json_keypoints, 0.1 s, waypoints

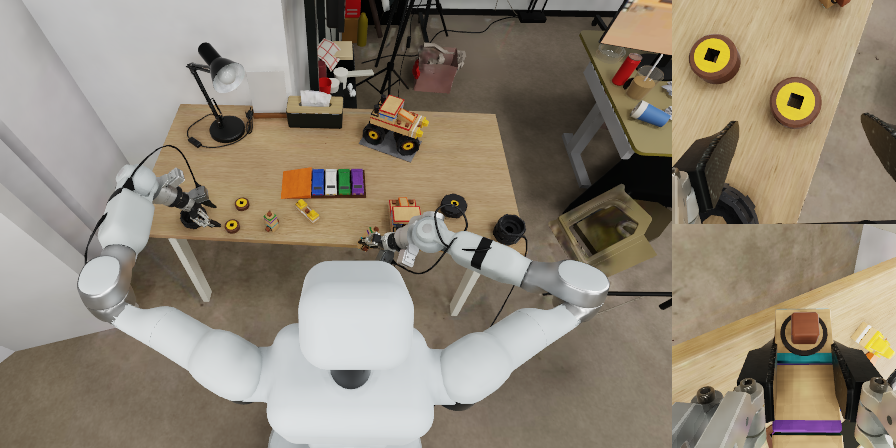R 484 -55 61, 38 56 -74, 0 80 60, 31. L 565 440 88, 19 -47 -86, -93 -37 -1, 76. Camera -171 20 1177, 55 2 -84, 2 -100 -1
{"right": {"points": [438.7, -121.4, 150.2, 483.8, -74.9, 46.0, 484.0, -34.1, 76.9]}, "left": {"points": [541.9, 496.1, 192.1, 520.3, 422.4, 88.2, 609.3, 457.9, 88.7]}}

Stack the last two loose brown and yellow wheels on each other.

{"right": {"points": [449.3, -137.0, 161.3, 492.8, -69.9, 69.7, 505.7, -48.7, 99.7]}, "left": {"points": [542.1, 497.0, 191.7, 520.6, 422.5, 88.5, 609.0, 457.8, 88.5]}}
